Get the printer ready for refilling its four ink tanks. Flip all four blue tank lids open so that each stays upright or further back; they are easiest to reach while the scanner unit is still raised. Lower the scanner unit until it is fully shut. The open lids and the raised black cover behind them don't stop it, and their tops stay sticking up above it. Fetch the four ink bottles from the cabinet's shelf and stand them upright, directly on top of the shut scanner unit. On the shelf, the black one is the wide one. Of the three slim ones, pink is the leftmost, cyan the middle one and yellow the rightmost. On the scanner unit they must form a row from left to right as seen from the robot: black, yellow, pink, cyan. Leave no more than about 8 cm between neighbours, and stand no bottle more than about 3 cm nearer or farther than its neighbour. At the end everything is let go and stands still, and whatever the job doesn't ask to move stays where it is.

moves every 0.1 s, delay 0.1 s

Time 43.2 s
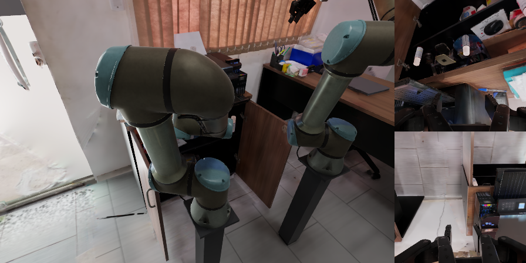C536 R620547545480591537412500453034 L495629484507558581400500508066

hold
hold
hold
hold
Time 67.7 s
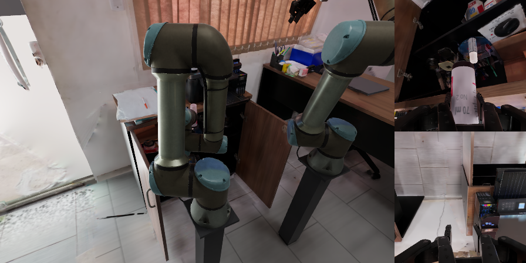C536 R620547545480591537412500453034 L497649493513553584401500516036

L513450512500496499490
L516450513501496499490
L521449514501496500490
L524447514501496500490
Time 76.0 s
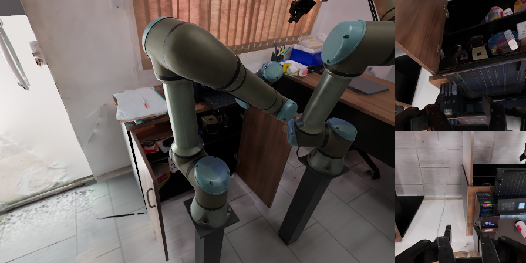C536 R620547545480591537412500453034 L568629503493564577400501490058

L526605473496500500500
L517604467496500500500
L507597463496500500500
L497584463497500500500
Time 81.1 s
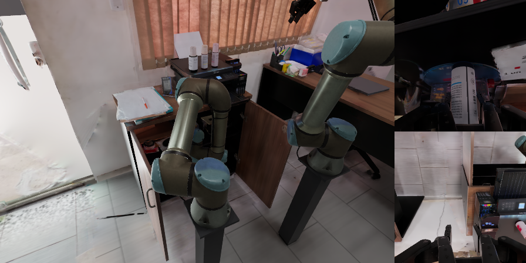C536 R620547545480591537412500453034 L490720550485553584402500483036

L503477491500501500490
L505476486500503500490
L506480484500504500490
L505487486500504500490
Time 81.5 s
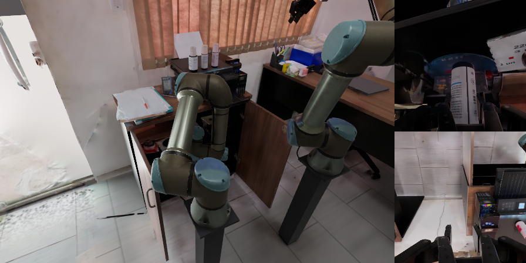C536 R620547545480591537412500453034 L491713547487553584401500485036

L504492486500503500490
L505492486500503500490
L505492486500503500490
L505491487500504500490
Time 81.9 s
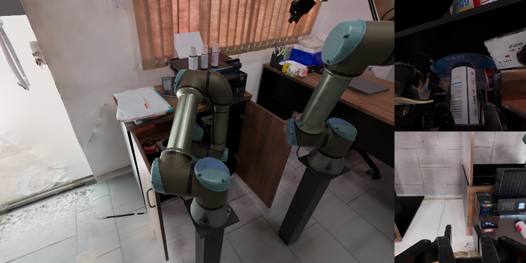C536 R620547545480591537412500453034 L493710542490553584401500489036

L504492489500504500490
L509483475500507500490
L514475460500510500490
L518467449500513500490
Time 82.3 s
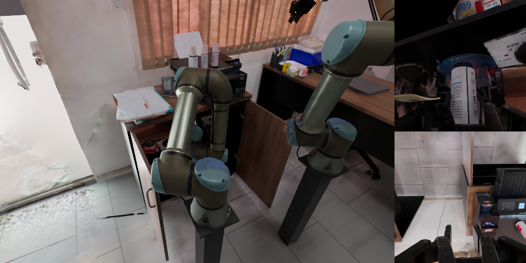C536 R620547545480591537412500453034 L496705534496553585400500496036

L519467450501513500490
L518465451501513500490
L517464451500513500490
L513459453500512500490
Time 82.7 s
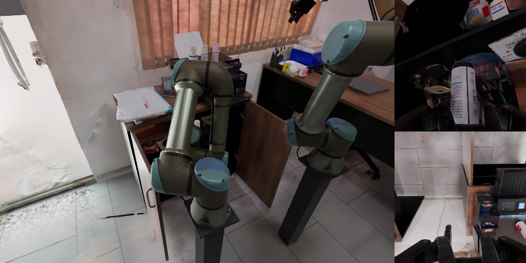C536 R620547545480591537412500453034 L503691514512553584401500514036

L510456456500511500490
L504450463500508500490
L501447468500507500490
L492443479
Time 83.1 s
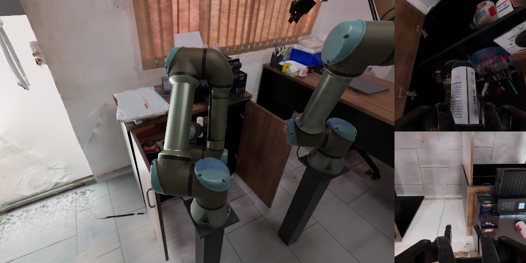C536 R620547545480591537412500453034 L506673499522553582403500526036

L488443487501501500490
L485443497500497500490
L488444500500495500490
L495444502500493500490
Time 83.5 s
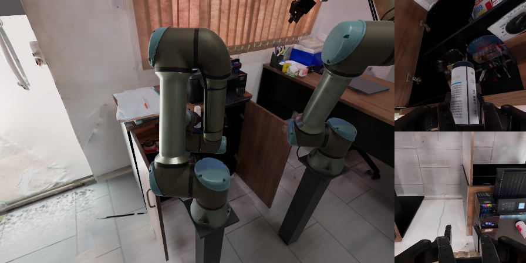C536 R620547545480591537412500453034 L501653496521553582403500524036

L503444502501493500490
L512446500500492500490
L515448499500492500490
L520450499500492500490
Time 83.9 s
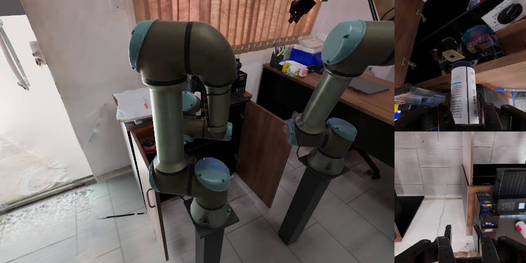C536 R620547545480591537412500453034 L503636496513553584401500516036

L521453499501492500490
L524454498501492499490
L525455498501492499490
L527457498500492500490
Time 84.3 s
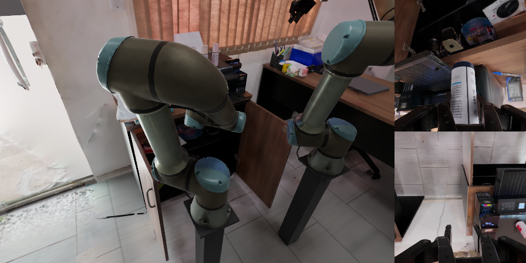C536 R620547545480591537412500453034 L512616496504553585400500505036

L528458498500492500490
L528459497500492500490
L528460497500493500490
L518475498500496500490
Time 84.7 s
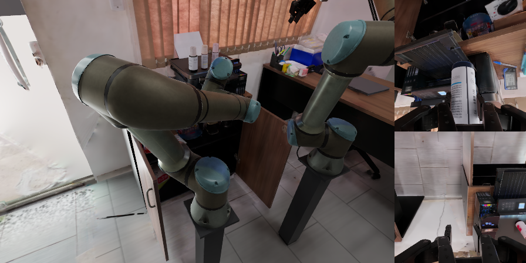C536 R620547545480591537412500453034 L522601495495553585400500494036

L508490500
hold
hold
hold
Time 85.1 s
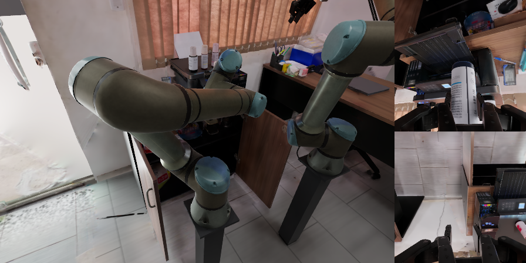C536 R620547545480591537412500453034 L525599494494553585400500493036

hold
L501498503500499500490
L505492513500497500490
L510483527500495500490
L516476543500493500490
L520474556500491500490
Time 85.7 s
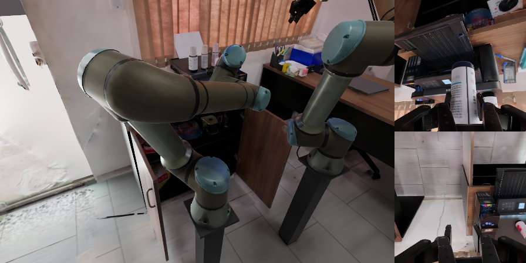C536 R620547545480591537412500453034 L527595501491553584401500489036

L523475568500490500490
L523480576500489500490
L522488583500488500490
L520497586500488500490
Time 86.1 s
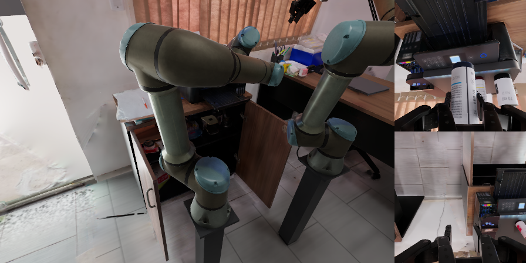C536 R620547545480591537412500453034 L535587526480553582403500477036

L517506586500488500490
L513514581500489500490
L509519572500490500490
L505520560500492500490
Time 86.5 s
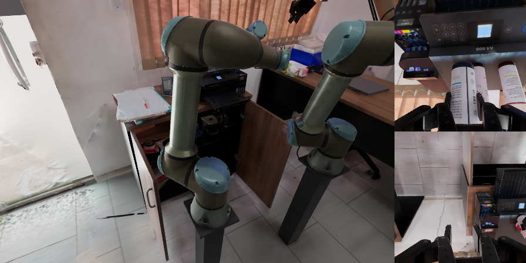C536 R620547545480591537412500453034 L541590560467553578408500461036

L502518545500493500490
L500512528500496500490
L500506512
L500501503
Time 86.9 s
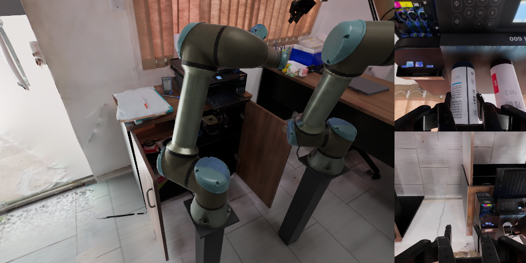C536 R620547545480591537412500453034 L542595572463553576410500456036

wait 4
L500501500
L500502500
L500503500
L500504500
L500504500
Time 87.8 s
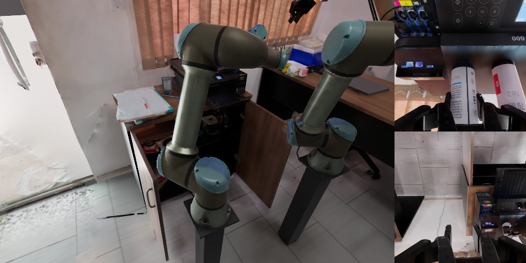C536 R620547545480591537412500453034 L542596572463553576410500456036

L500504500
L500504500
L500504500
L499503500
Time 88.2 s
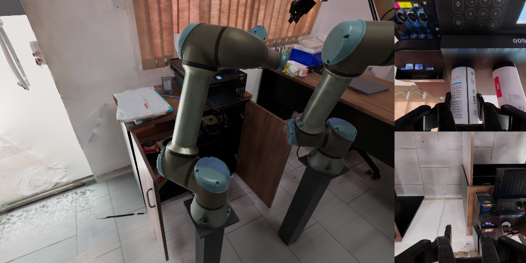C536 R620547545480591537412500453034 L542597572463553576410500456036

L500500500
hold
hold
hold
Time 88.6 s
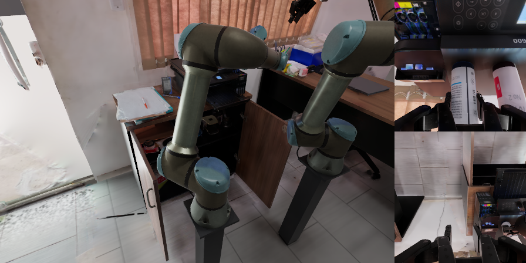C536 R620547545480591537412500453034 L542597572463553576410500456036

hold
L500500500500500500522
L500500500501500500522
L500500499501500500522
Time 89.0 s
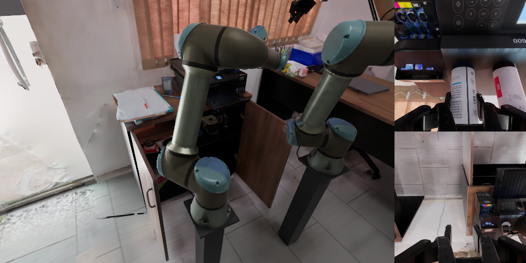C536 R620547545480591537412500453034 L542596572463553576410500456041

L500500499500500500517
L503496494500500500505
L505491489
L512481475
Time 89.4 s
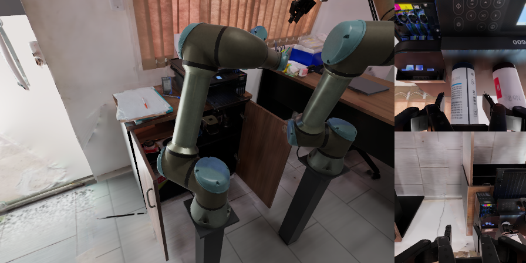C536 R620547545480591537412500453034 L543596571463553576410500456058

L516475466
L521467457
L521466455
L514477470
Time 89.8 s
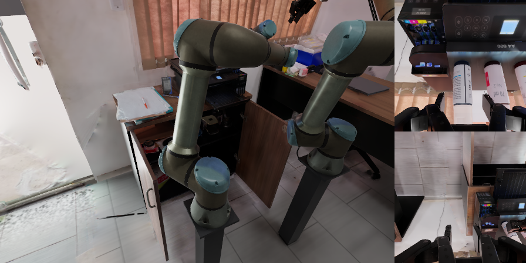C536 R620547545480591537412500453034 L550585556463553576410500456058

L506490487
L499500500
hold
hold
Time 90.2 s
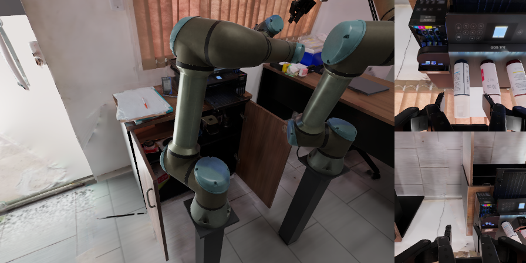C536 R620547545480591537412500453034 L552583553463553577410500456058

hold
hold
hold
hold
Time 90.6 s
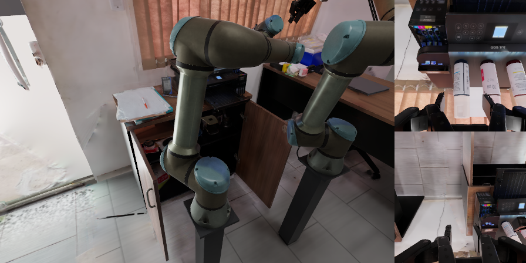C536 R620547545480591537412500453034 L551583553463552577410501456058

hold
hold
hold
hold
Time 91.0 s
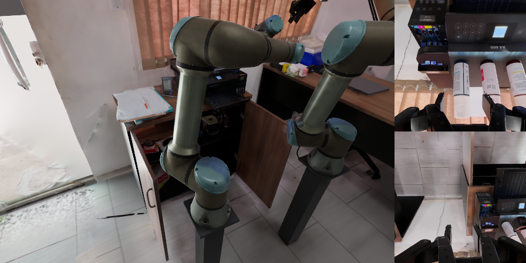C536 R620547545480591537412500453034 L551583553463552577410501456058

hold
hold
hold
hold
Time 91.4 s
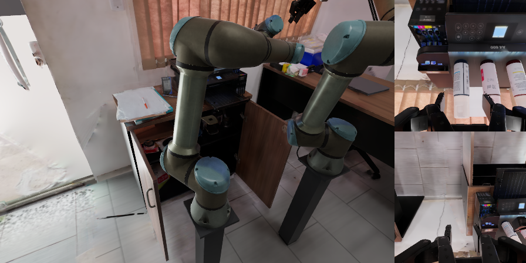C536 R620547545480591537412500453034 L551583553463552577410501456058

done
